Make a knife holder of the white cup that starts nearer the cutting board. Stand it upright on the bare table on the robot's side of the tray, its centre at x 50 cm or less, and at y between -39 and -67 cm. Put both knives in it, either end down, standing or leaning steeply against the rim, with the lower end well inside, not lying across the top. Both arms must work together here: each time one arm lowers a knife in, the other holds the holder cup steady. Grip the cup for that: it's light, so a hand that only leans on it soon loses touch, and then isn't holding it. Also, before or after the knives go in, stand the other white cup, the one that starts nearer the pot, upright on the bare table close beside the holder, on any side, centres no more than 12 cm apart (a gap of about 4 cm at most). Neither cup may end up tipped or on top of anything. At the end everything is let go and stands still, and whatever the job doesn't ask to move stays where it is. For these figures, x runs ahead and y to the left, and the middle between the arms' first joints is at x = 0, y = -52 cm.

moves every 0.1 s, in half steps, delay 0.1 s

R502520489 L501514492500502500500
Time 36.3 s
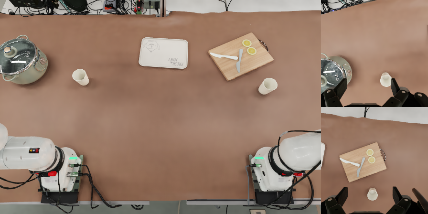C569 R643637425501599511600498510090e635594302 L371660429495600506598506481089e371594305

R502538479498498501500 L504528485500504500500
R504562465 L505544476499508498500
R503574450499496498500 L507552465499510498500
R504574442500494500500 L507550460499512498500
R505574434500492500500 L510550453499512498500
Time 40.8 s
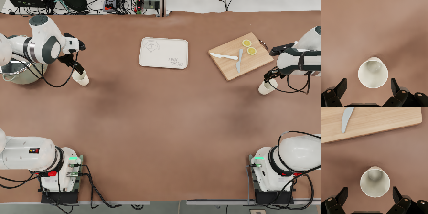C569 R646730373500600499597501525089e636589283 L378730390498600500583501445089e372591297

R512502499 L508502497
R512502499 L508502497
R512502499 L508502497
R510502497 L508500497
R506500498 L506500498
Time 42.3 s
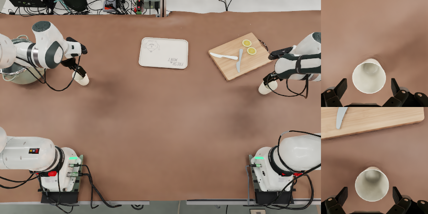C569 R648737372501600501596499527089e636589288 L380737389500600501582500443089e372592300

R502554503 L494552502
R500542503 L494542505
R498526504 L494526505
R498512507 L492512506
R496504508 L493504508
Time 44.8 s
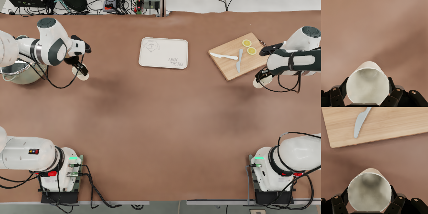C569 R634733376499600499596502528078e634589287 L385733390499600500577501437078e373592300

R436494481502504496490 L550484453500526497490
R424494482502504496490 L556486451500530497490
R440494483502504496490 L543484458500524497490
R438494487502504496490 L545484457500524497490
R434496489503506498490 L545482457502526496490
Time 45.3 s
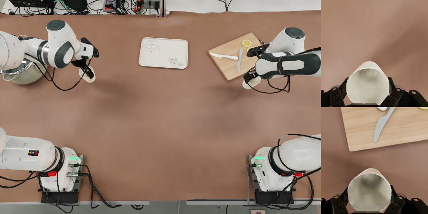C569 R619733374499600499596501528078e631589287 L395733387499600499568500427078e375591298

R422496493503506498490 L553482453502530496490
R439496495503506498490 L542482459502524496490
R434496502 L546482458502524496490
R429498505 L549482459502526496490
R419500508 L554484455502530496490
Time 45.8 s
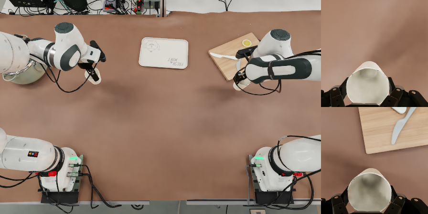C569 R606733372500600499596501528078e629589287 L404733383499600499557500418078e377591297

R435500506 L542484459502524496490
R433500507 L542484459502524496490
R430500507 L545484459502526496490
R420500507 L551484457502530496490
R438500507 L541484462502524496490
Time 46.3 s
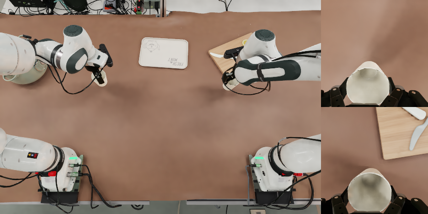C569 R591733373499600499596501528078e626590290 L413733380499600499544500410078e378591296

R435500506 L543484461502524496490
R433500507 L544484462502526496490
R423498507 L550484460502530496490
R442498509 L541484465503524498490
R440498510502502493490 L542486466503524498490
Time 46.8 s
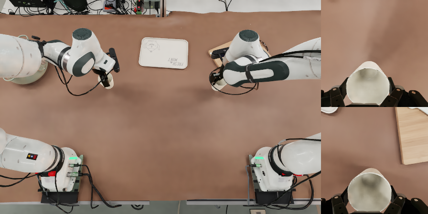C569 R575734372498600499596502527078e622592294 L423733376499600499530500405078e380591295

R437498512502502493490 L545486467502526499490
R425498513502502493490 L549486466502530499490
R442498513504502495490 L538486474502526499490
R440500513504504495490 L541486475502526499490
R438500514504504495490 L542486476502528499490
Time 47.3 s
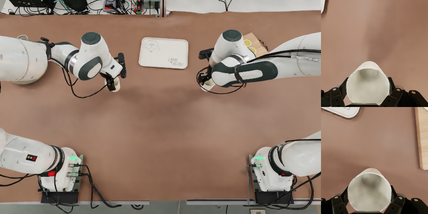C569 R560734372498600498596503528078e618594299 L432732371499600499517499402078e382591294

R426500515505504494490 L551488475502532499490
R442498516505502494490 L540490477502526499490
R438500514505502494490 L543492478500526500490
R435500516504504495490 L544494479499528498490
R428498517504504495490 L549496479499530498490
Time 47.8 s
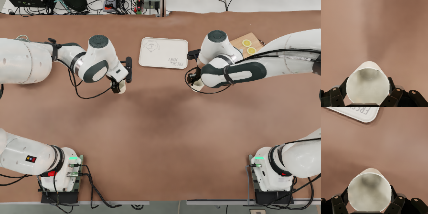C569 R546734372498600498596503528078e613597304 L440731368500600501503501400078e384591293

R443498517505504494490 L540498480499524498490
R449498518505502494490 L536498481498522501490
R456498518505502494490 L530498483498520501490
R462498519505504494490 L526496485498518501490
R466496518505504494490 L524496485497518500490
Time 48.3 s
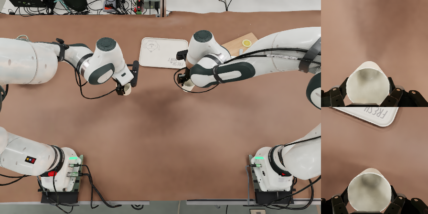C569 R534735372498600497596503528078e608601308 L447732365500600501492501400078e385591295

R473496518506504495490 L519496486497516500490
R486496518506504495490 L512496489497512500490
R490496517508502494490 L510494490498510501490
R493494518507502492490 L510494490498510501490
R492494516508504494490 L512494489500512500490
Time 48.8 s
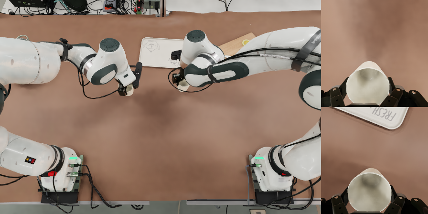C569 R528735372498600497596503528078e605603310 L450732364500600500487500401078e386592295

R489492516506504495490 L513496488500512500490
R489494516506504495490 L512496486497512500490
R494494515506504495490 L512496489497512500490
R499494516506504495490 L508496491497510500490
R504494515508502494490 L506496491497508500490
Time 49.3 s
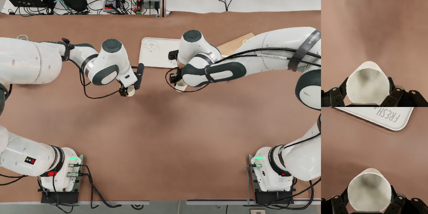C569 R525735372498600497596503527078e604604311 L452732364500600501484501401078e387592296

R506494515507502492490 L503494490500506500490
R508492514507504492490 L503494490500506500490
R508492517506504495490 L503494490500506500490
R507494512505502496490 L501494492
R506496508 L498494494
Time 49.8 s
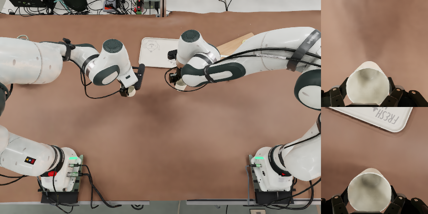C569 R525735373500600498596501527078e604605311 L453732363500600500482500402078e387592296

R506498505 L495494496
R504498502 L493494498
L494494499
L494494499
L494494499
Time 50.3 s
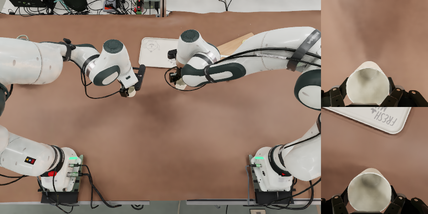C569 R525735374501600499596500526078e604605311 L453731363500600500480500402078e387592296

L494496499
L496500498
L496502495
L498504494
L499502496
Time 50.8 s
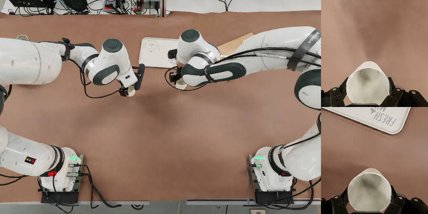C569 R525735374501600499597500526078e604605311 L453731363500600501481501402078e386592295

hold
hold
hold
hold
hold
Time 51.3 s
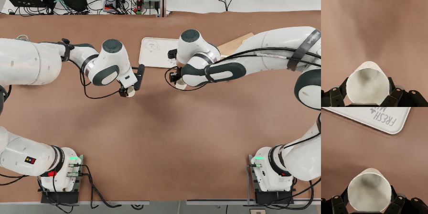C569 R525735374501600499596500526078e604605312 L453731362500600500481500402078e386592295

hold
R502516499 L512502496499502498490
R503534500 L524502492499506498490
R502548499 L533502491500508500490
R500560500 L539504489500508500490
R497556502 L543504491500508500490
R496548505 L548506494500508500490
R498538507 L550506497500510500490
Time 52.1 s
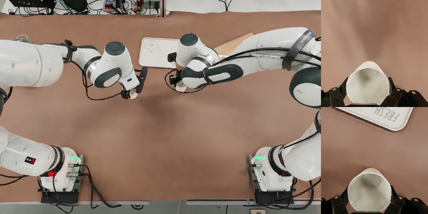C569 R526741373501600498596499528078e602607314 L456730359500600500476500403078e387592294

R498532507 L553510498500510500490
R498524507 L553512498498510501490
R498518507 L553516498500510503490
R498514507504504502514 L554516499500510503490
R498512507504504502512 L553518501500510503490
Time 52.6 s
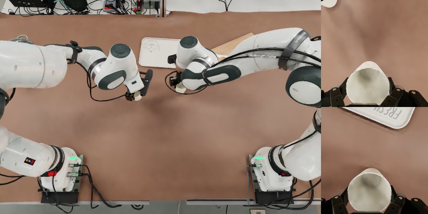C569 R526744373501600498596500527078e601609315 L463730356502600500471501404078e388592295

R498512504503502500512 L553516501498510504490
R499510498503502500508 L553516501499510506490
R498482497 L552516499499510506490
R499454496 L552516499499508506490
R515428506500494500500 L549516499501506504490
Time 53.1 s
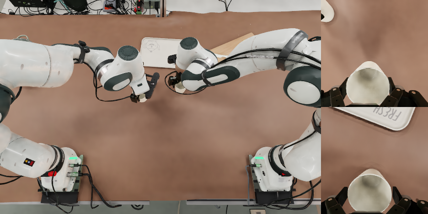C569 R525745374500600500597500526089e601609315 L470730354502600500465501406078e391593297

R531406515499490498500 L547516500501506504490
R541404515499488498500 L541516502501504504490
R560428523497480500500 L550516497499506506490
R575456527493474500500 L561518495499508506490
R586480528491470502500 L571518492499510506490
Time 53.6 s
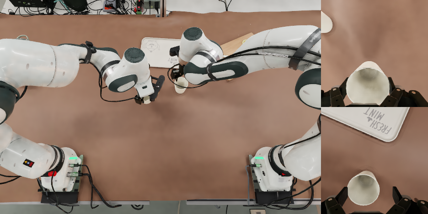C569 R530733380501600503595498532089e605604312 L476730352503600500459501409078e393595299

R573492518491476502500 L564520495501508504490
R570492517491476502500 L572522493501510504490
R569490519492472503500 L584522492502514506490
R575488524494468505500 L596522488500516507490
R563486518494474505500 L584522492500512507490
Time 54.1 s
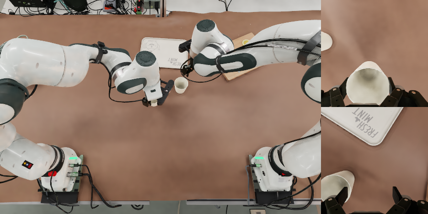C569 R544734389503600502588497547089e610603313 L487730348503600500451501413078e397598302

R564486519496474505500 L590524500501512504490
R564486522496472505500 L593526508501514504490
R572488526496470505500 L601528512501516504490
R560488520496476505500 L587528513502514506490
R557490520496478505500 L592530519502516506490
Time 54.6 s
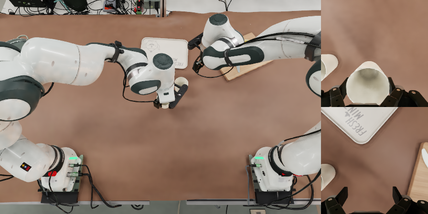C569 R557734396503600502579497561089e615603315 L502730345503600499442501419078e404603307

R554490519496476505500 L595532524502518506490
R558492521496474505500 L604532530502520506490
R544492515496480505500 L584532530502516506490
R540494513496484505460 L585540531502516506490
R536496511496484505460 L589544533502518506490
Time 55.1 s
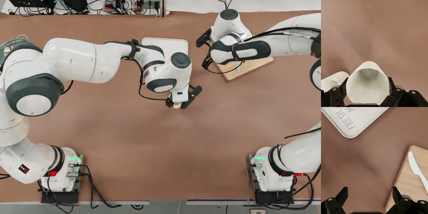C569 R568735402503600502571497571089e618603316 L517731346503600499433501426078e412612312

R525496506496486505460 L573542531504514505490
R526498508496486505468 L559558529505510506490
R524500509496486505482 L543576528505508506490
R527502512496486505492 L526578525505504506490
R529502516496484505500 L517574522505502506490
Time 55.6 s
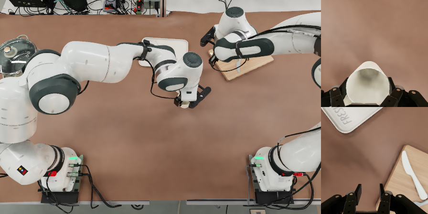C569 R573735405503600502565497576040e620603317 L528735347503600497428500431078e419620316

R530504517496484505500 L512566523506502505490
R529506519496484505500 L511556522508502504490
R529506519496484505500 L511546522508502504490
R528506521496484505500 L512538519508500504490
R528504524496484505500 L512534519508500504514
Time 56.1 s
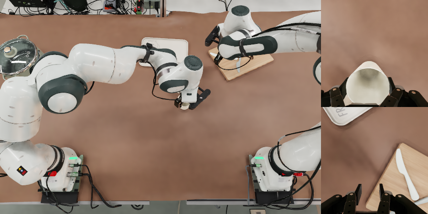C569 R580736408503600501559497581040e622603318 L528741348502600496427499432078e422624317

R526504525496484505500 L512532519508500504511
R526504528496484505500 L510532520508500504511
R525504531496484505500 L510534520508500504507
R525506531498484504500 L509508516505498504500
R525506531498484504500 L509476508
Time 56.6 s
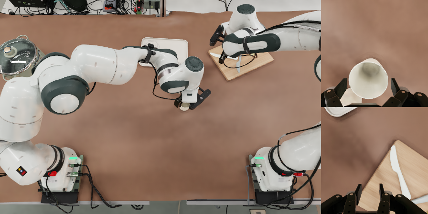C569 R586737411502600501552498585040e624604320 L529743349501600499426500433089e422625317

R525506531498486504500 L496440515498494494500
R525506531498486504500 L484414522493492488500
R520504527498488504500 L475420516493492488500
R520504527498486504500 L458440524485490476500
R523504528498484504500 L444466525478488467500
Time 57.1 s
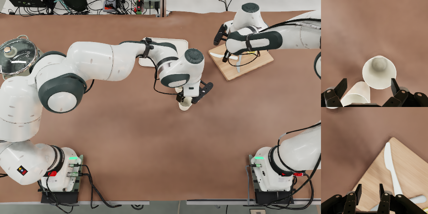C569 R591739414502600501547498588040e626606322 L531734355507600499429504430089e420624319

R525506531498484504500 L433486530473486460500
R529506533498484504500 L423494535471486457500
R529508533500484503500 L423494535471484457500
R531508535500484503500 L428490531469484455500
R529508533500482503500 L436488528468486457500
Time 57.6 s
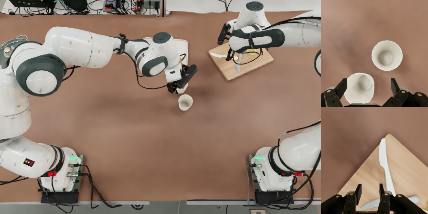C569 R597740418501600501540499591040e628607324 L523732366533593486437510423089e404620328

R532508533498482501500 L445488526468486457500
R532506533498482501500 L456494528467486455500
R532506533497482502500 L464498529465486453500
R532506533497484502500 L475504526464486452500
R534506532497484502500 L482508523463486450500
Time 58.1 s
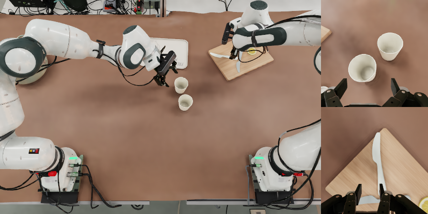C569 R603742422501600501533498594040e630609326 L512732375556578474447510416089e384626339

R533506531497484502500 L493514518463488450500
R530506527497484502500 L505514514465488453500
R522504523497486502500 L513504510472490459500
R513500518497490502500 L520498507477492465500
R507498512497492502500 L521490504480494470500
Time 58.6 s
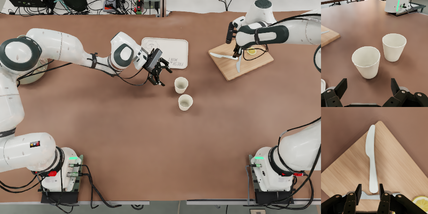C569 R608743425501600501527498596040e632611328 L508741380574557465454505411089e370646350

R502496509497494502500 L518482501482496476500
R500496507497494502500 L514478499483496478500
R500496507497494502500 L510474500486498481500
R500496507497494502500 L507474500487498480500
R502496506 L506476498487498480500
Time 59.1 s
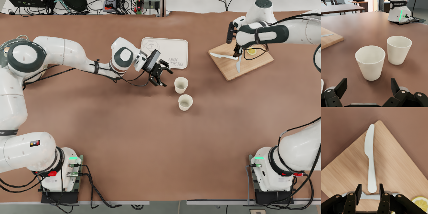C569 R608744426501600501525498597040e633612329 L511745382580547463457502410089e367658352

R500498503 L506476498488498481500
L505472496490498483500
R496500498 L504466495492500486500
R496500498 L504462495493500488500
L504458495494500489500
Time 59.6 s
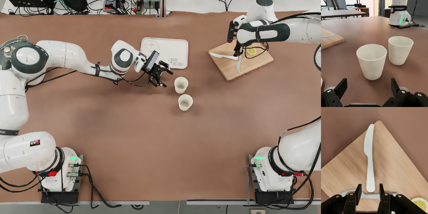C569 R609743427500600500523500597040e634612330 L511747382583542462458500409089e366663353

L502458493496500491500
L502460493496500491500
L500468493497500492500
L496482491
L494492489
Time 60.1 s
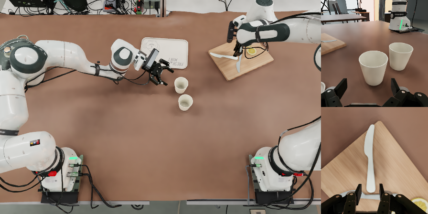C569 R609743427500600500523500597040e634612330 L512742383584538462458500409089e365663353

L494500489
L497502492
L499502496
hold
hold
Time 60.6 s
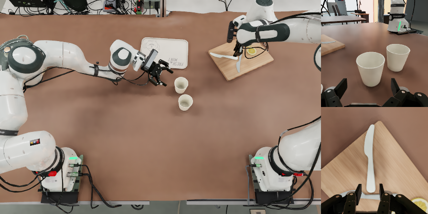C569 R609743427500600500523500597040e634612330 L511742381584537461458500409089e364663353

L501500504
L501502504
L501502504
hold
hold
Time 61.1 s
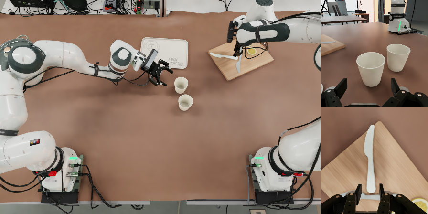C569 R608743427500600500524500597040e634612330 L511742381584537461458500409089e364663353

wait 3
R502520499 L518508491
R503540498 L535516484
R503552498 L555524474
R502560499 L569530469
R500552503 L567532473
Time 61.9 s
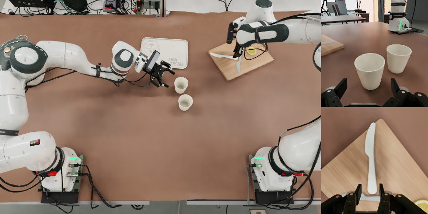C569 R609746426499600499524501597040e634613331 L515743379584537461458500409089e366664353

R499540506 L560532483
R500530507 L545528497
R502524509505498496500 L532524506
R502522509505498496500 L527522510e536508498
R502524509505498496500 L524520509e536506498
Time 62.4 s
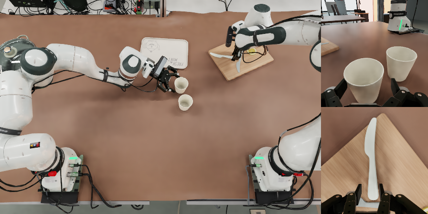C569 R609752425498600498524502597040e634616333 L523746373584537461458500409089e373667353

R500522510505498496500 L520518507
R500518510505498496500 L516516508
R500516510505498496500 L511512512
R500512510505498496500 L507512512
R503512510505498496460 L507512512501500502460
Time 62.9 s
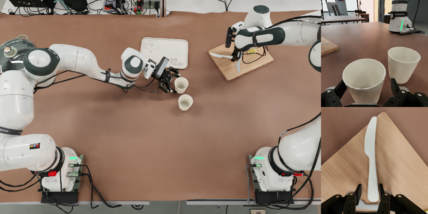C569 R609753425498600498524502597040e634617334 L525747373585536461458500409089e375667353

R503512510505498496460 L506512511501500502460
R502512509504498495462 L506510508501502502460
R501510504502498496477 L507506502501502502460
R501508504502500496478 L504506502501502502460
R501508502502502499478 L500508500501502502460
